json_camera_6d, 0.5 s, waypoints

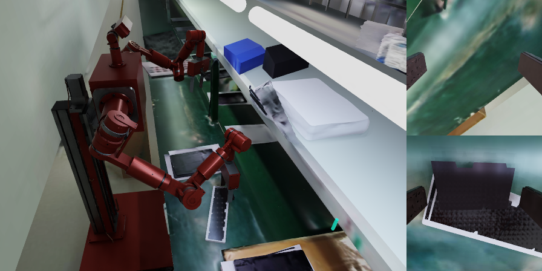R 101 244 1233, -1 82 57, 22 55 -80, 93. L -41 -284 1677, -12 85 52, -53 39 -75, 94. Camera 925, 0 -83 -56
{"right": {"position": [0.101, 0.244, 1.233], "rotation": [0.976, -0.116, 0.183, 0.217, 0.555, -0.803], "gripper": 0.093}, "left": {"position": [-0.041, -0.284, 1.677], "rotation": [0.841, 0.362, -0.403, -0.529, 0.390, -0.754], "gripper": 0.094}}

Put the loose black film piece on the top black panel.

{"right": {"position": [0.104, 0.244, 1.234], "rotation": [0.976, -0.118, 0.182, 0.217, 0.554, -0.804], "gripper": 0.094}, "left": {"position": [-0.041, -0.284, 1.677], "rotation": [0.841, 0.361, -0.403, -0.529, 0.390, -0.754], "gripper": 0.094}}
